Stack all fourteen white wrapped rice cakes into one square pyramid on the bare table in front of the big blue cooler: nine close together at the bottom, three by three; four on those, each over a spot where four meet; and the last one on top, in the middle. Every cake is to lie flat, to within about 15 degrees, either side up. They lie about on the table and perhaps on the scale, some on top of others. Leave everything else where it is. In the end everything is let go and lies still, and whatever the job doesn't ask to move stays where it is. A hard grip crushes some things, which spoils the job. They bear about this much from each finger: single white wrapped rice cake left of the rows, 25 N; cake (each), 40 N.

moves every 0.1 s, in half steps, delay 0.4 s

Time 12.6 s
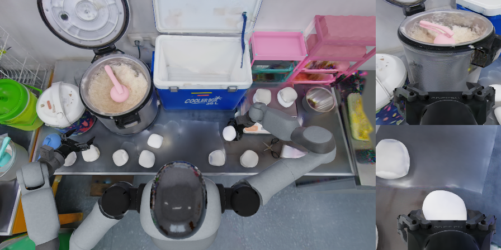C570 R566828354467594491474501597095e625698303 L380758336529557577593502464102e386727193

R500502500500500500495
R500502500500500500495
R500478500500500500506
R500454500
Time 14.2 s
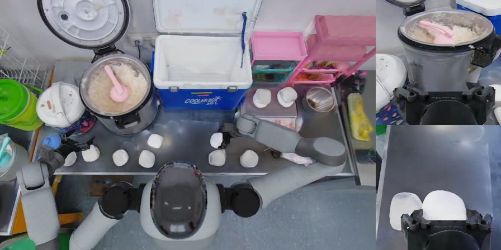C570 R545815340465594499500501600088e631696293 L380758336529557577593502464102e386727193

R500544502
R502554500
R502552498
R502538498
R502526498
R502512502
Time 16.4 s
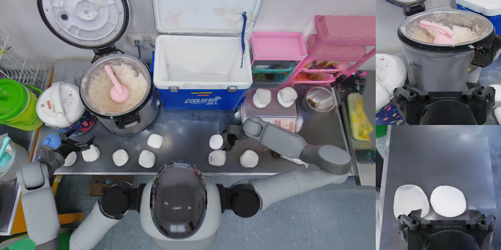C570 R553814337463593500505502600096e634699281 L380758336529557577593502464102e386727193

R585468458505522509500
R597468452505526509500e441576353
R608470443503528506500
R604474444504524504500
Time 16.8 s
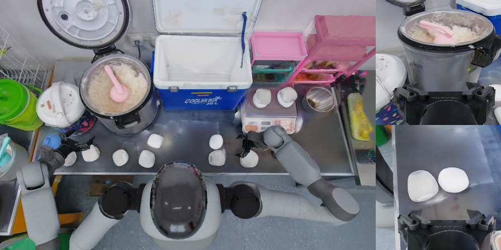C570 R571808328457590505518503598096e637714246 L380758336529557577593502464102e386727193

R592476447504522502500e454488417
R564488464504516502500e475466447
R541502474502510500500
R520504486
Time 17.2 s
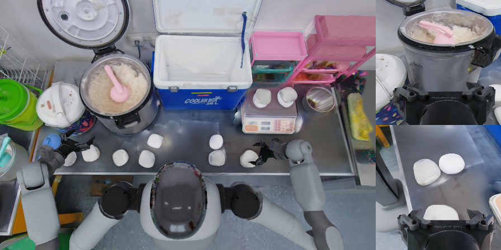C570 R590801317454588514533502594096e627728218 L380758336529557577593502464102e386727193

R507502495e500488496
Re504486502
hold
hold
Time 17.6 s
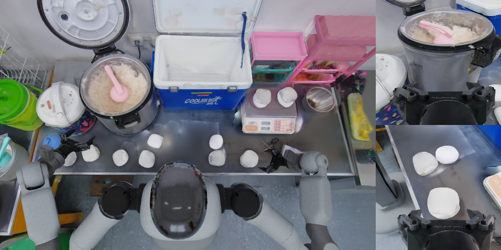C570 R601799310454586521541500591096e621726207 L380758336529557577593502464102e386727193

hold
hold
hold
hold
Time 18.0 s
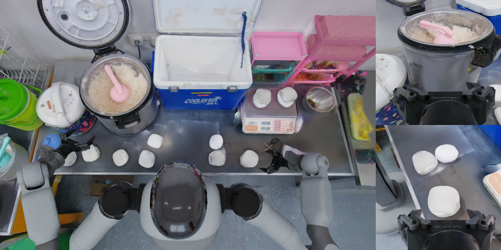C570 R602799310454586521542500591096e621724207 L380758336529557577593502464102e386727193

hold
R489518509497500494505
R476538516493500487505
R462554514493498489505e529470535
R461562510495498493500e528472537
R468560503
R474554503
R484540502
R490526501
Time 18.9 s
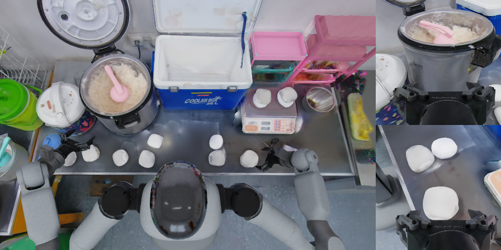C570 R597807314461590519543499590100e625721212 L380758336529557577593502464102e386727193

R496512502
R500504500
hold
hold
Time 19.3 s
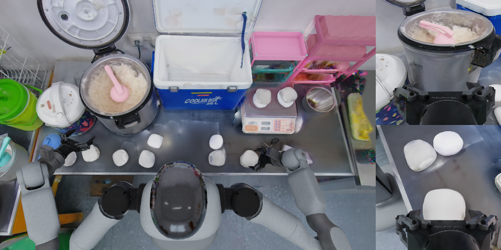C570 R592817315462591517542500591100e628720217 L380758336529557577593502464102e386727193

R502500500500500500495
R502500500500500500495
R500500500500500500492
R500500500500500500492
R500500500500500500492
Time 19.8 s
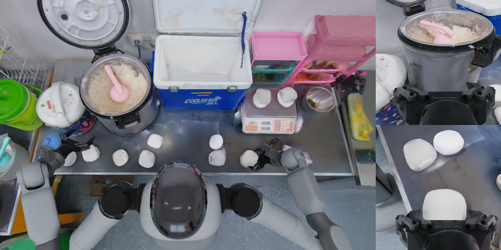C570 R592817315461591517542501591100e629720218 L380758336529557577593502464102e386727193

R500502500500500500492
R500502500500500500492
R502500502500500500492
R502500502500500500492
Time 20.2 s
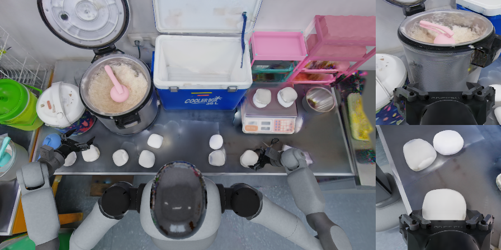C570 R592817315461591517542500591091e629720218 L380758336529557577593502464102e386727193

R500500502500500500492
R500500500500500500492
R500500500500500500492
R500500500500500500495
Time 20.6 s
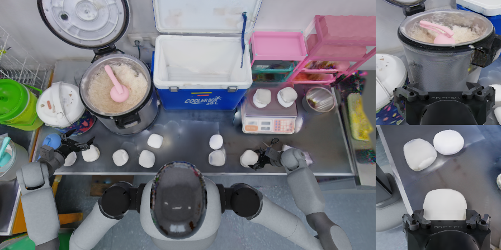C570 R592817315461591517542501591084e629720218 L380758336529557577593502464102e386727193

R500500500500500500495
R500478500500500500506
R500456500
R451446509504498502500
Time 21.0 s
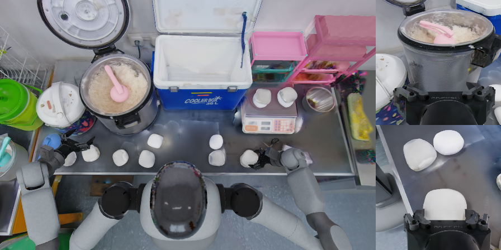C570 R592817315461591517542501591081e629720218 L380758336529557577593502464102e386727193

R402446518504496504500
R363462518503488506500
R354480517504482504500
R347492507500480504500
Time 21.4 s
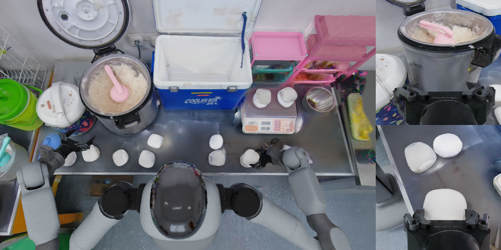C570 R591812315462591517542501591081e628720218 L380758336529557577593502464102e386727193

R347496505500478504500
R353502499500476502500
R360506494498476500500
R367510486498476498500
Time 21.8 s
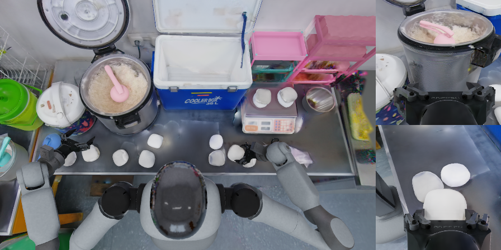C570 R566806320458589517537500593081e633718228 L380758336529557577593502464102e386727193

R371516483498474496500
R368520477496474498500
R363520480496474498500e390476710
R379522480498476496500e377484681
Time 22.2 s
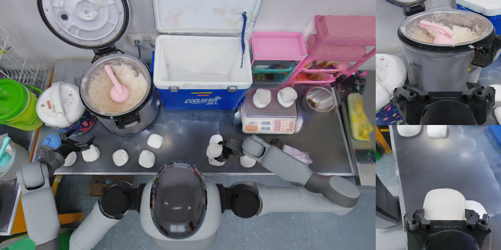C570 R537807322455588512525500597081e637705265 L380758336529557577593502464102e386727193

R395524481501476494500
R428520481498484496500
R455516487500490498500
R481510494e459480530
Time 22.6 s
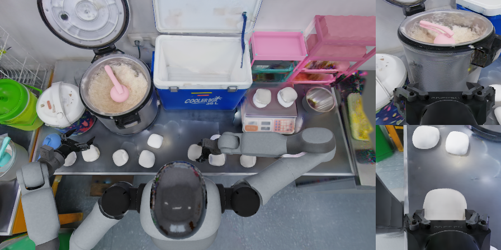C570 R511810320455589504510501600081e622697307 L380758336529557577593502464102e386727193

R492502495e474474517
hold
hold
hold
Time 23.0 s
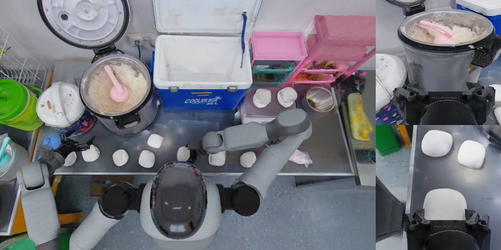C570 R497814317457590499500501600081e606697325 L380758336529557577593502464102e386727193

hold
R500522496
R501546494
R501556494e465514527
R500554496e459506528
R504540500
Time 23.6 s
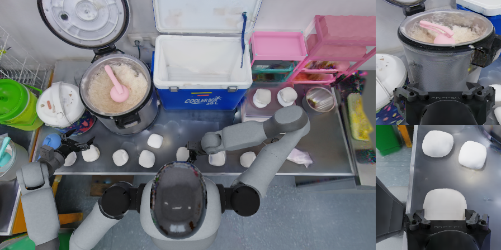C570 R497815317458591500499500600081e603695327 L380758336529557577593502464102e386727193

R504528498
R500512498
R500504498e487492507
Re489490505
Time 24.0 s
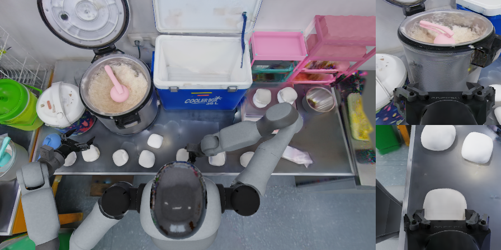C570 R497826317458591500500500600081e598698331 L380758336529557577593502464102e386727193

hold
R500500500500500500514
R500502500500500500507
R498482500
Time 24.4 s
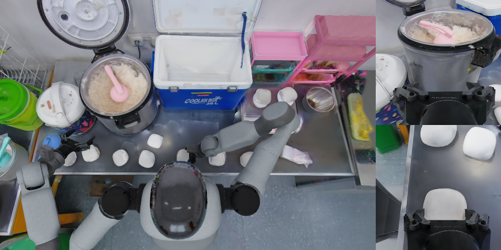C570 R497827316458591499499500600081e596699332 L380758336529557577593502464102e386727193

R498464500e496460496
R475438513502508504500e495450493
R455424528503514506500
R423434542505522511500
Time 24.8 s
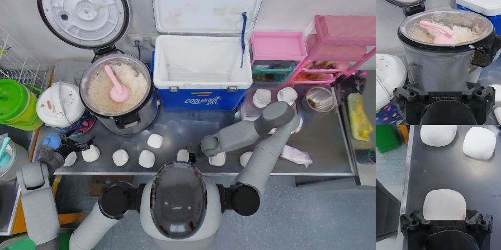C570 R497827317458591499500500600089e596697332 L380758336529557577593502464102e386727193

R404454553505528513500
R394472552503526510500e434518538
R392478555501526508500e420518540
R404486555500520504500
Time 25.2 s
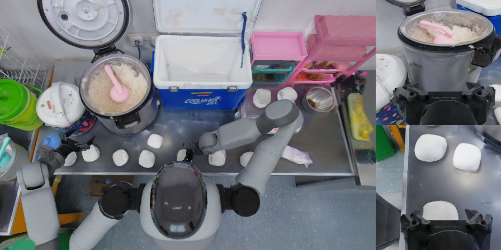C570 R489813323454589506512499599089e592692333 L380758336529557577593502464102e386727193

R414492552498516502500
R442502538498508500500
R464510522
R487510509
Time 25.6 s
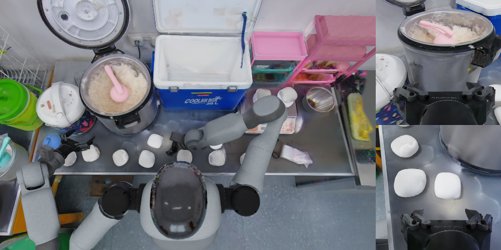C570 R471809332452586515528499596089e583695338 L380758336529557577593502464102e386727193

R496504502
hold
hold
hold
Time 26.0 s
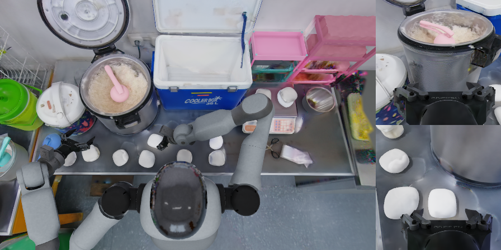C570 R460809339452586517533500594089e574697342 L380758336529557577593502464102e386727193

hold
R494520499500502500513
R486540503500502500513
R479558506500500500510
R473564511
R473562509
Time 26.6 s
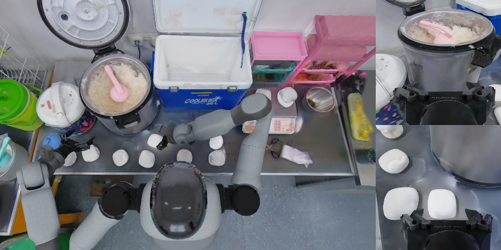C570 R459810340452586517534500594091e572700342 L380758336529557577593502464102e386727193

R473556509
R481538508
R489526507
R496512504
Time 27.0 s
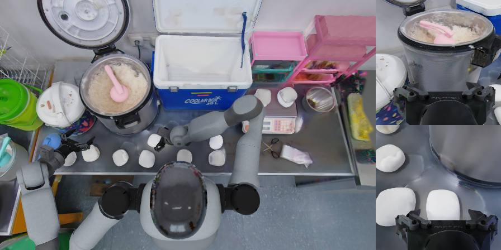C570 R455820341452586517534500594101e567706344 L380758336529557577593502464102e386727193

R500506500
hold
hold
R500500500500500500495
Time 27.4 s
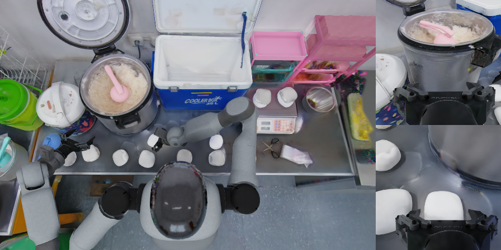C570 R451827342452586517534500594101e562711344 L380758336529557577593502464102e386727193

R500500500500500500495
R500500500500500500492
R500500500500500500492
R500500500500500500492
R500500500500500500492
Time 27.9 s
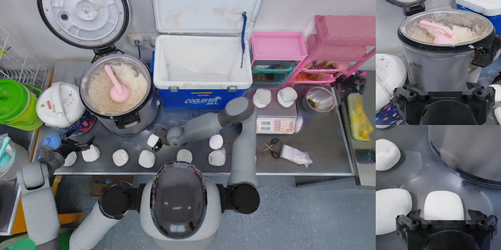C570 R451828342452586517534500594099e562712344 L380758336529557577593502464102e386727193

R500500500500500500492
R500500500500500500492
R500500500500500500492
R500500500500500500492
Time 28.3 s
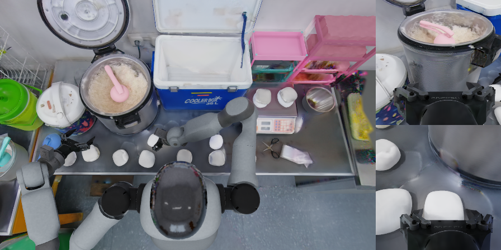C570 R451828342452586517534500594089e562712344 L380758336529557577593502464102e386727193

R500500500500500500492
R500500502500500500492
R500500502500500500492
R500500500500500500495
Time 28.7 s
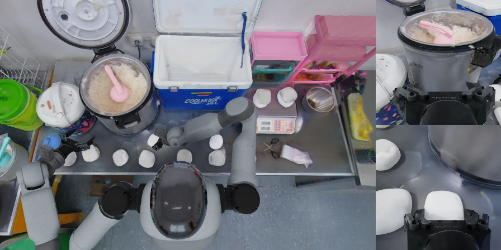C570 R451828342452586517534500594078e562712344 L380758336529557577593502464102e386727193

R500500500500500500506
R500482500
R500462500
R528432501500494500500
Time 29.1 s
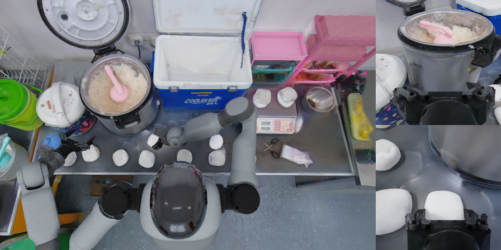C570 R451828342452586517534501594077e562711344 L380758336529557577593502464102e386727193

R559416498500488500500
R592432501500482500500
R611454497500476500500
R631480499500474498500
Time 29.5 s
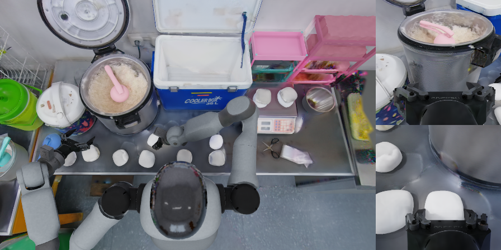C570 R453823342453587516533501594077e564708344 L380758336529557577593502464102e386727193

R631488499502474500500
R616500502500478500500
R602508500500482500500e561470456
R566514503500490500500
